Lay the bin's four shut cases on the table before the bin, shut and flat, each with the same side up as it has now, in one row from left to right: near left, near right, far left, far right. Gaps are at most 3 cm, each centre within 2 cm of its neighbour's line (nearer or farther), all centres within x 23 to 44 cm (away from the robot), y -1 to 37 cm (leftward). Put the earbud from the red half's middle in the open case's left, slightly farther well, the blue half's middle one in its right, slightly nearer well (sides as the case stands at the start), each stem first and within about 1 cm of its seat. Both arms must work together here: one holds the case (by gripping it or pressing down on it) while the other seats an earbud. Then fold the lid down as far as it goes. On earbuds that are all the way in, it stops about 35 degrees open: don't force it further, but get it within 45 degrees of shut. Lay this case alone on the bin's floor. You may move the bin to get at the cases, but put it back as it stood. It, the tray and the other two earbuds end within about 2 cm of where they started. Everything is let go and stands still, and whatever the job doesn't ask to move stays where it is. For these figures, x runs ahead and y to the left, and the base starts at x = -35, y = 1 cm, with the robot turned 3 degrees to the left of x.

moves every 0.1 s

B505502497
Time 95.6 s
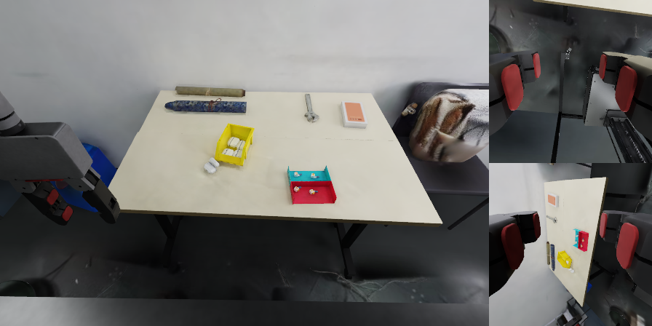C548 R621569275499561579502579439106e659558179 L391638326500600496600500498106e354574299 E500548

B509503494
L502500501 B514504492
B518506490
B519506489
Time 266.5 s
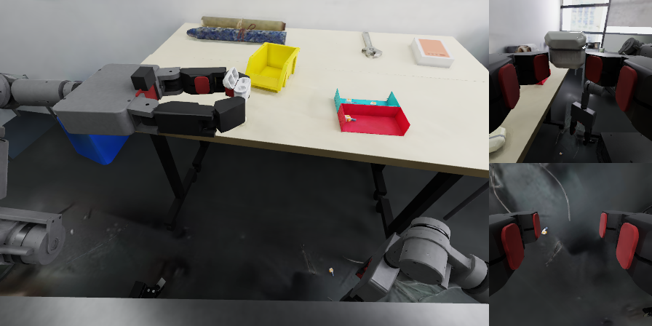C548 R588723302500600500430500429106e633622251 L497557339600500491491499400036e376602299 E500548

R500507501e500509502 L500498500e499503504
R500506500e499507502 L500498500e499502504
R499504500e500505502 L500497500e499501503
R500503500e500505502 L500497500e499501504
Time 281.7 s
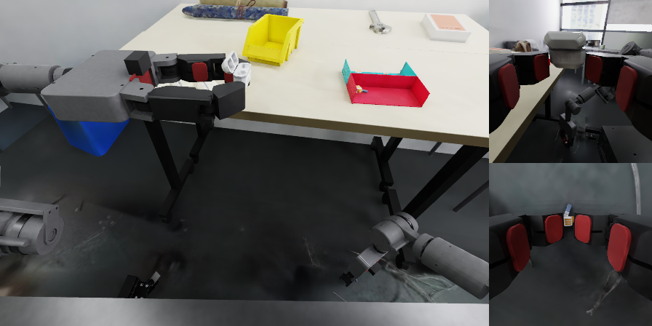C548 R609758330500600500416500446003e626621269 L500550342600501493493499400035e379598302 E500548

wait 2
R500499499500500500490
R500496500
R500494500
R500493500
R500494500
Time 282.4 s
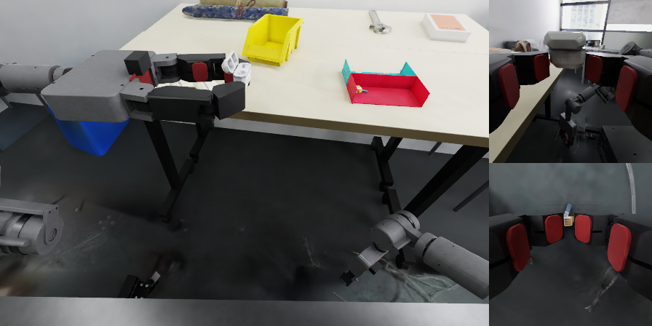C548 R608756330500600500416500446003e627621268 L500550342600501493493499400035e379598302 E500548

R500495500
R500498500
hold
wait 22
R500496499 L499501496
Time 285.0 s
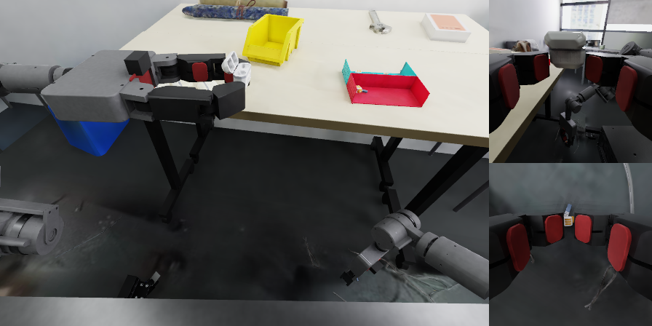C548 R608755330500600500416500446003e628621268 L500550341600501493493500400035e379598302 E500548

R499492498 L499502492
R497485496 L498505484
R497479494 L497506478
R494476490500498500498 L496507476
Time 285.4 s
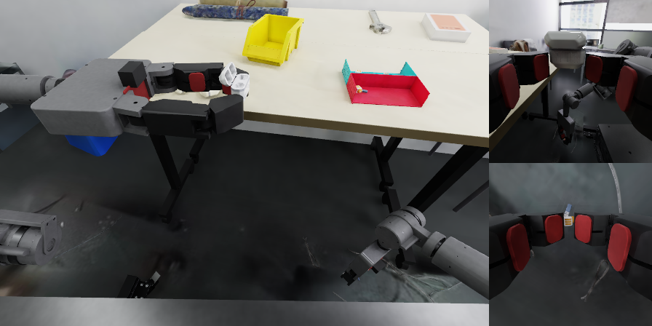C548 R606747328500600500416500445003e631621265 L499552334600501493493500400035e377602298 E500548

R491475486500496500498 L496508475
R486475479500493500498 L497515480
R483475475500491500498 L497521485
R482475474500490500498 L498530492
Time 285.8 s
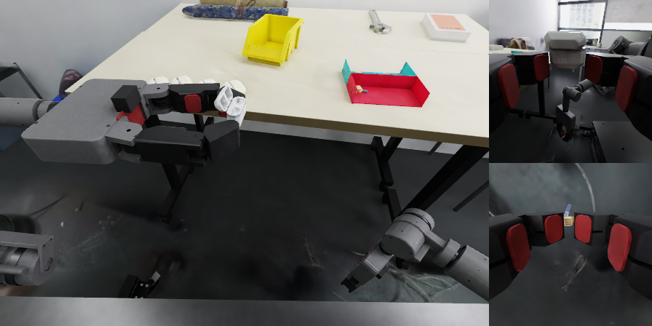C548 R599736319499600500423500437003e635621260 L498558326600500493493500400035e376610291 E500548

R482475474500490499498 L500537497
R484472477500492499498 L500540499
R485470481500494500498 L500540500
R487466487500496500498 L500541500
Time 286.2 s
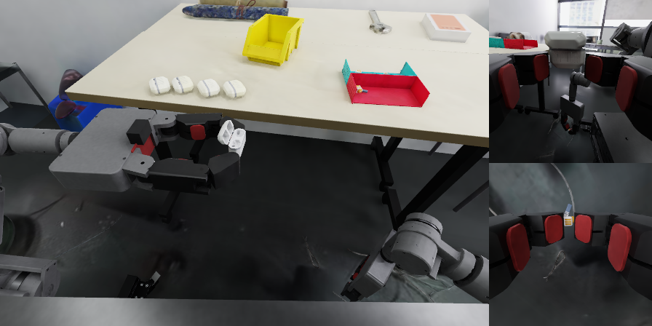C548 R593724310500600500430500429003e636621259 L497575326600501493493500400035e377617282 E500548

R488463492 L500541500
R489461495500498500498 L500540500
R489461495500497500498 L500540500
R491460497500493500498 L500540500
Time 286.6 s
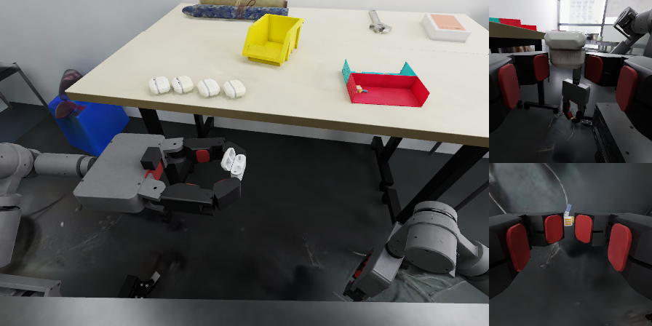C548 R588708308500600500433500426003e634620264 L497591326600501493493500400035e379623274 E500548

R492460500500489500498 L500540500
R492460501500486500498 L500540499
R492459501500484500498 L500541499
R492459502500484500498 L500541500e510508488
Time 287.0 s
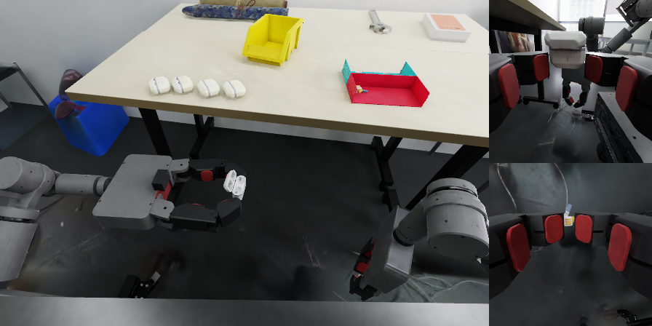C548 R585690308500600500449500414003e630616274 L497608326600500493493500400035e381626269 E500548

R492459502500484500498 L500540500e510507491
R491459502500484500498 L500539500
R491459502500484500498e496473534 L500540500
R492461502500485500498e501468533 L500538500
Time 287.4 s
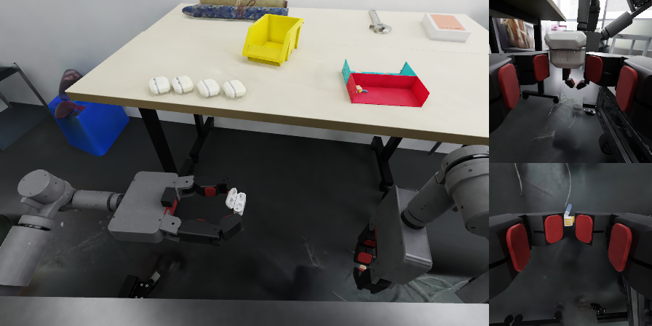C548 R581673309500600500470500404003e626608287 L497624326600500493493500400035e384628266 E500548

R494463501500486500498 L500536499
R495473501500489500498 L500526500
R496482501500493500498e506478515 L500518500
R499492500500497500498e510483509 L500508500
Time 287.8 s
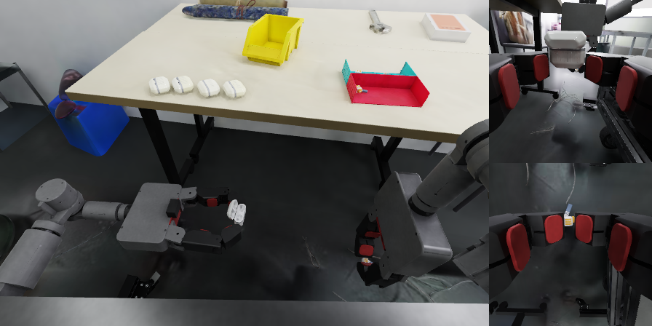C548 R579663310500600500484500401003e626599295 L497635326600501493493499400035e385628266 E500548

R501498500 L500502500
hold
hold
hold
R500494500e500493500 L500493500e500494499
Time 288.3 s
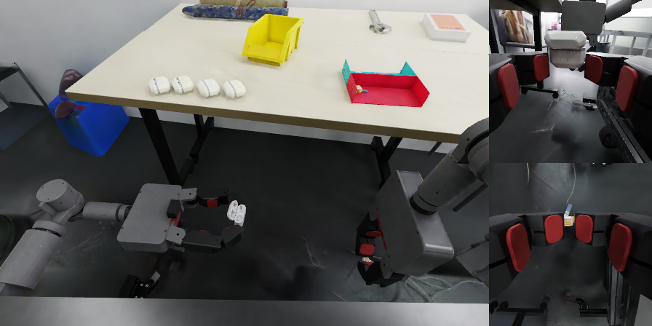C548 R579662310500600500484500401003e627597296 L497635326600501493493499400035e385627266 E500548

R500486500e500486500 L500487500e500487499
R500482500e499482500 L500482500e500482499
R500482500e500482500 L500482500e500482499
R500482500e500482500 L500482500e500482499
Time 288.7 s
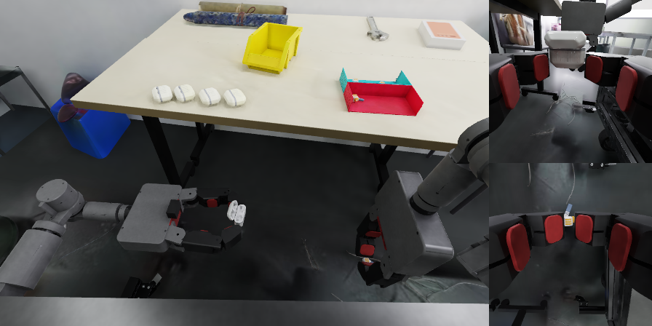C548 R578662310500600500483500401003e626597296 L496635327600501492492499400035e383628268 E500548

R500482500e500482500 L500482500e500482499
R500482500e500482500 L500482500e500482499
R500482500e500482500 L500482500e500482499
R500482500e500482500 L500482500e500482499
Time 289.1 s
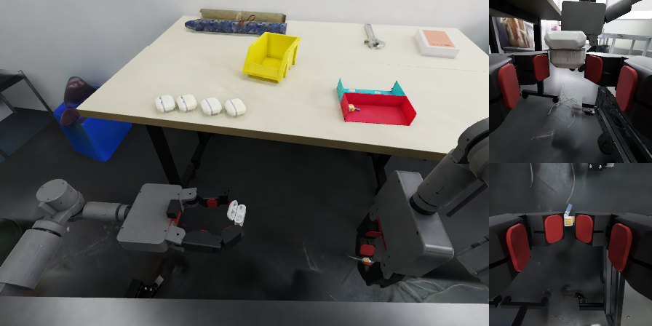C548 R578663304500600500483500401003e626598290 L496636321600501492492499400035e383629262 E500548

R500482500e500482500 L500482500e500482499
R500482500e500482500 L500482500e500482499
R500482500e500482500 L500482500e500482499
R500482500e500482500 L500482500e500482499
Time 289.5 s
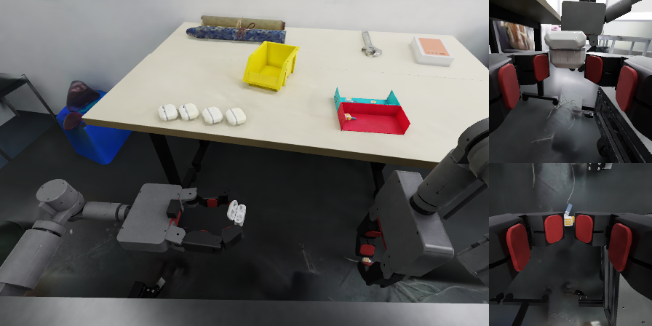C548 R576662305500600500482500402003e624597290 L494635323600501491491499400035e381628265 E500548

R500482500e500482500 L500482500e500482499
R500482500e500482500 L500482500e500482499
R500482500e500482500 L500482500e500482499
R500482500e500482500 L500482500e500482499
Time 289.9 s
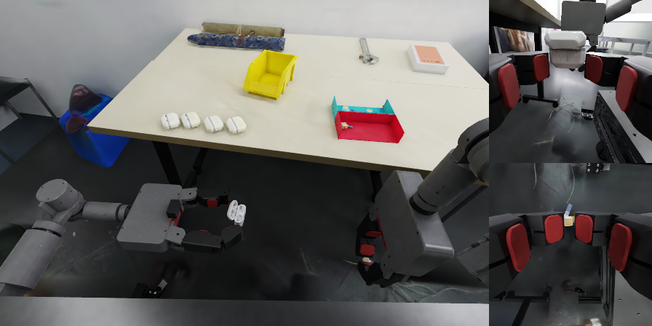C548 R580662307500600500484500401003e627597293 L497635323600501492492499400035e385628263 E500548

R500483500e500482500 L500482500e500482499
R500482500e500482500 L500482500e500482499
R500482500e500482500 L500482500500500500474e500482499
R500482500e500482500 L500482500e500482499
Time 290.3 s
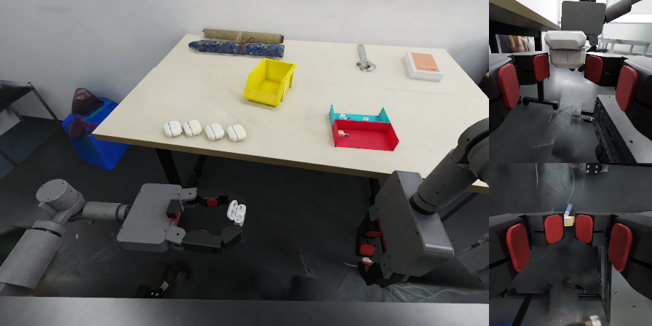C547 R578661307500600500484500401003e626596294 L496633323600501493493499400035e384626263 E500548

R500482500e500482500 L500482500e500482499
R500482500e500482500 L500482500e500482499
R500482500e500482500 L500482500e500482498
R500482500e500482500 L500482500e500482499
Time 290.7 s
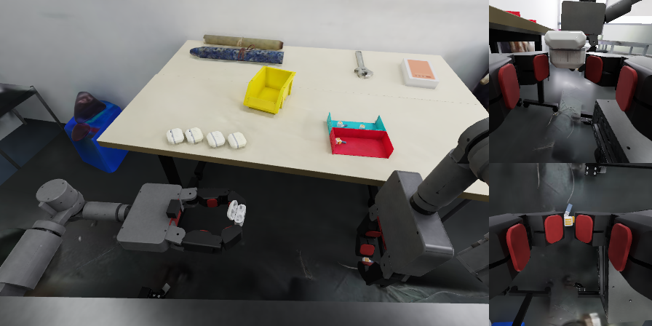C547 R577661310500600500484500401003e625596296 L495634325600501493493499400035e383627265 E500548

R500482500e500482500 L500482500e500482499
R500482500e500482500 L500482500e500482499
R500482500e500482499 L500483500e500482499
R500482500e500482500 L500482500e500482499
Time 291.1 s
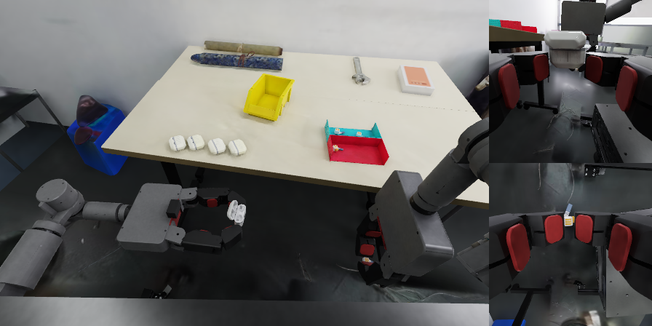C547 R578662306500600500483500402003e626597292 L496635324600501491491499400035e383628265 E500548

R500482500e500482500 L500482500e500482499
R500483500e500483500 L500482500e500482499
R500482500e500482500 L500482500e500482498
R500482500e500482500 L501482500e500482499
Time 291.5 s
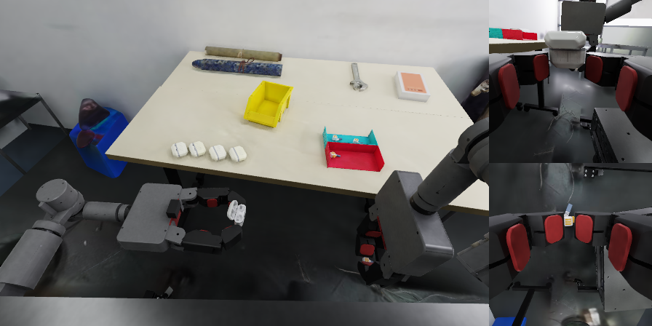C548 R580662307500600500483500401003e628597293 L498635324600501492492499400035e385628265 E500548

R500482500e500482500 L500482500e500482498
R500482500e500482500 L500482499e500482498
R500482500e500482500 L500482500e500482498
R500482500e500482500 L500482500e500482499
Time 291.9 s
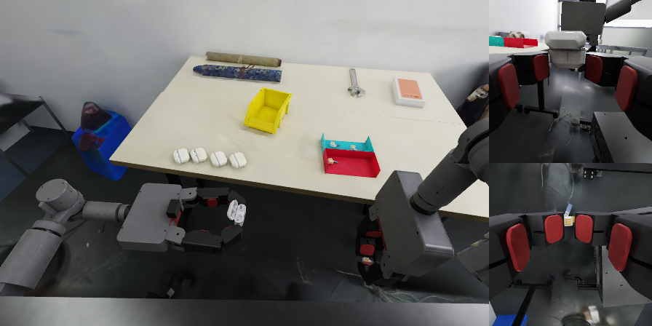C548 R582660306500600500483500401003e630595292 L500633323600501492492499400035e387626263 E500548

R500482500e500482500 L500482500e500482499
R500482500e500482500 L500482500e500482499
R500482500e500482500 L500482500e500482499
R500482500e500482500 L500482500e500482498
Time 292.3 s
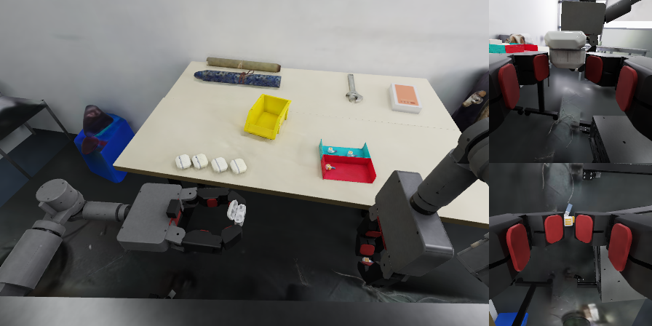C548 R577660307500600500483500402003e625595293 L495632324600501492492499400035e383626265 E500548

R500482500e500482500 L500482500e500482498
R500482500e500482500 L500482500e500482499
R500482500e500482500 L500482500e500482498
R500482500e500482500 L500482500e500482498
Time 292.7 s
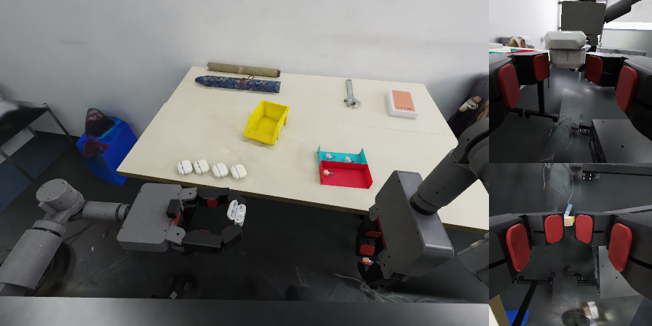C548 R575665304500600500485500401003e623600291 L493637320600501493493499400035e381631259 E500548

R500483500e500482499 L500482500e500482498
R500482500e500482499 L500482500e500482498
R500482500e500482500 L500482500e500482499
R500482500e500482500 L500483500e500482498
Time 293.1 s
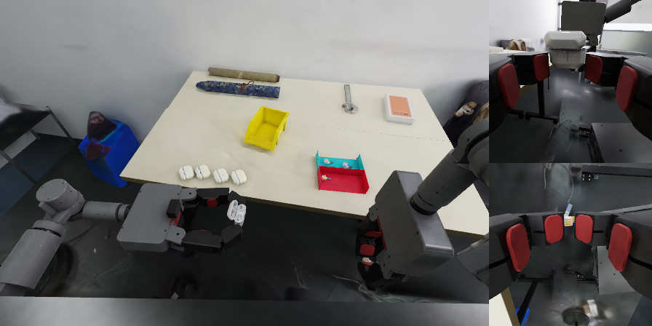C547 R581661307500600500484500401003e629596294 L499633324600501493493499400035e386626264 E500548

R500482500e500482500 L500483500e500482498
R500482500e500482500 L500482500e500482498
R500482500e500482500 L500482500e500482498
R500482500e500482500 L500482500e500482498
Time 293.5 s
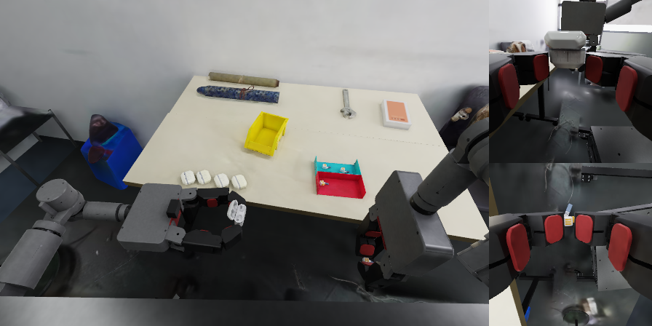C548 R581661308500600500483500401003e628596294 L498634325600501492492499400035e386627266 E500548

R500482500e500482500 L500482500e500482498
R500482500e500482500 L500482500e500482498
R500482500e500482499 L500482499e500482498
R500482500e500482499 L500482500e500482498
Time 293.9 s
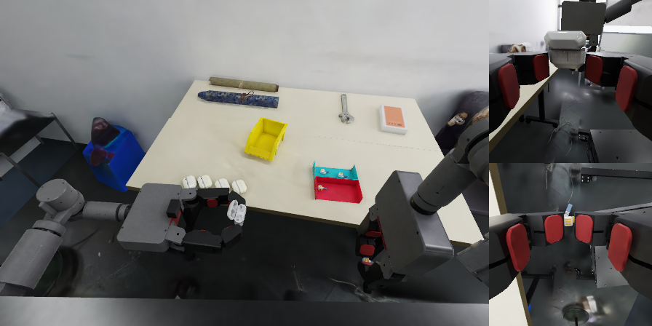C548 R578663307500600500483500401003e626598293 L496635324600501492492499400035e384629264 E500548

R500488500e500488500 L500488500e499488499
R500495500e500495500 L500495500e499495498
Re500499499 Le500499498
Re500500499 Le500499498
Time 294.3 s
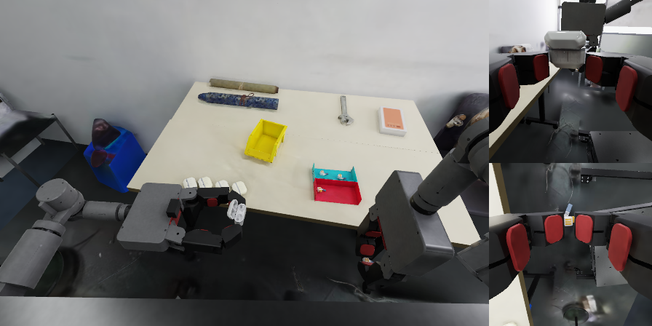C548 R578660310500600500482500402003e626595297 L496632328600500491491500400035e383626270 E500548

Re500500499 Le500499498
Re500499499 Le500499498
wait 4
B504499500
B509499500
B514499500
B518499500
B519499500
B520500500
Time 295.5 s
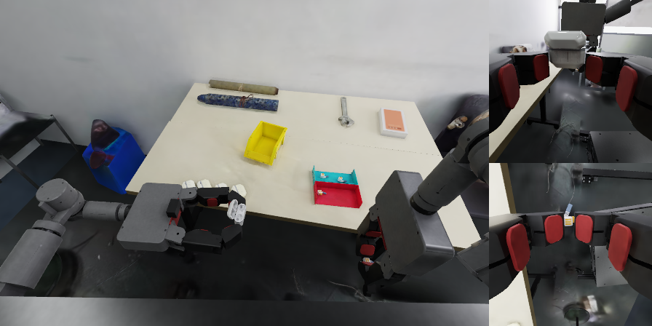C548 R579661307500600500484500401003e627596294 L497633324600500493493500400035e385627263 E500548

B520500500
B520500500
B521500500
B521500500
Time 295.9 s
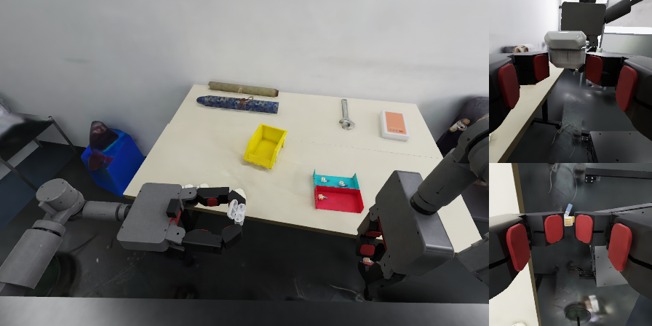C548 R576663306500600500482500402003e624598292 L494636324600500491491500400035e381629266 E500548

B521500500
B521500500
B520500500
B520501500
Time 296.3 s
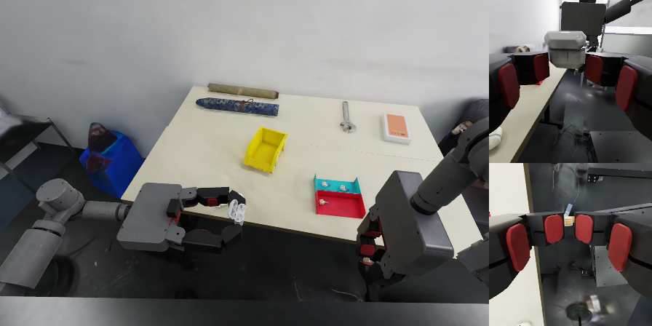C547 R579662309500600500484500401003e627597295 L497634325600500493493500400035e385628265 E500548

B520501499
B520501500
B521500500
B521500500
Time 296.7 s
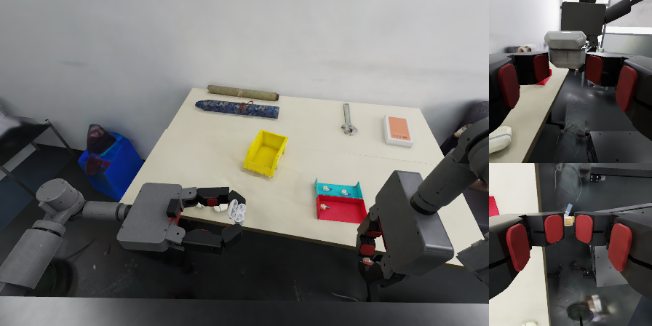C548 R580662307500600500483500401003e627597293 L497634324600500492492500400035e385628264 E500548

B521500500
B521500499
B520500499
B520500500
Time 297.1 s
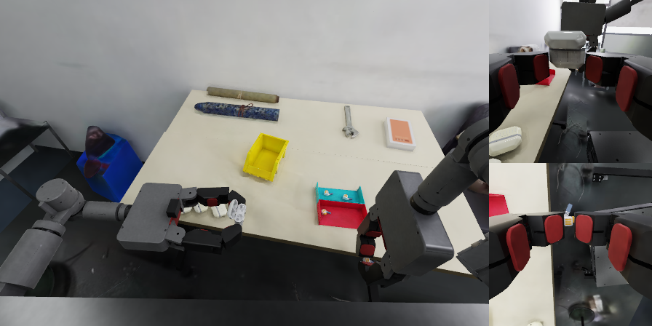C547 R579663308500600500483500401003e627598294 L497635325600500492492500400035e384629266 E500548

B520500500
B520501500
B521501500
B521501500
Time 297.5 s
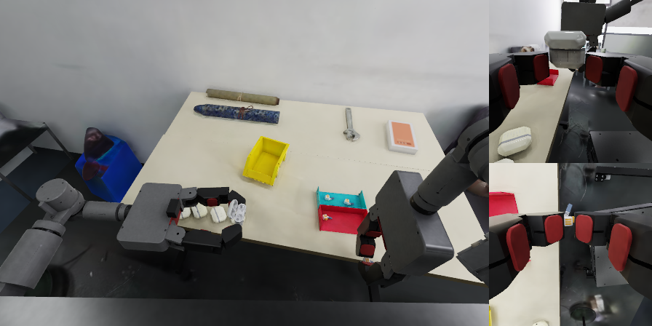C548 R580662307500600500483500401003e627597293 L498634324600500492492500400035e385628265 E500548

B521500500
B521500500
B520500500
B520500500
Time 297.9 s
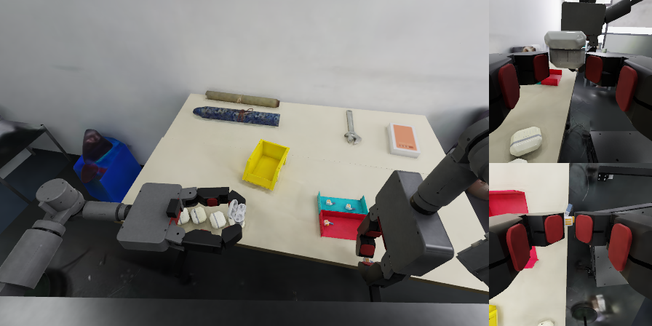C548 R581662309500600500483500401003e629596295 L499634326600500492492500400035e387627267 E500548

B520500500
B520500500
B521500499
B521501499
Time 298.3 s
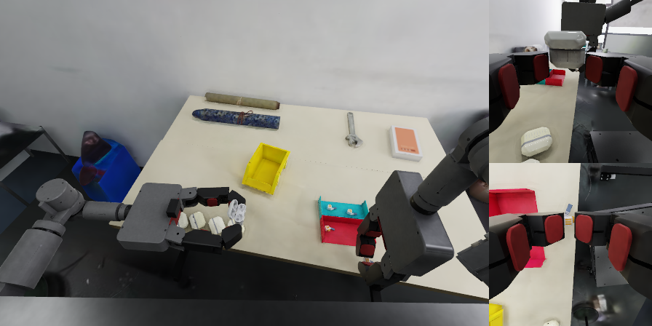C547 R578663310500600500483500401003e626598296 L496635327600500492492500400035e384629267 E500548

B521501500
B521501500
B521500500
B520500500
